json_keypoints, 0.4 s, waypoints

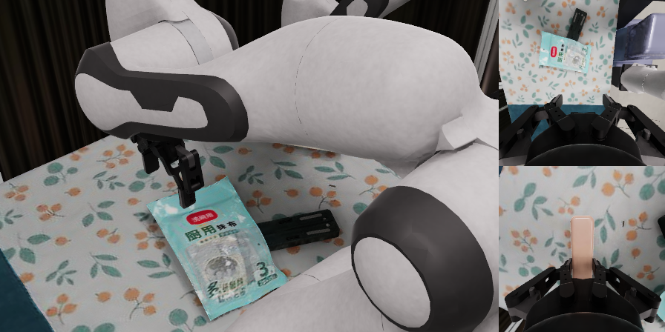R 537 -189 50, -3 -4 -100, -59 81 -1, 40. L 321 257 314, -3 -2 -100, -100 -3 3, 85. Camera -323 598 1010, 59 -44 -68, -60 -80 0
{"right": {"points": [540.2, -184.7, 170.2, 554.7, -213.3, 50.6, 519.0, -164.5, 49.9]}, "left": {"points": [324.5, 259.0, 433.8, 268.7, 255.1, 315.4, 373.5, 258.2, 312.4]}}

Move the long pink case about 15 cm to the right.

{"right": {"points": [539.1, -198.1, 156.7, 544.7, -206.6, 36.7, 532.1, -190.1, 36.7]}}
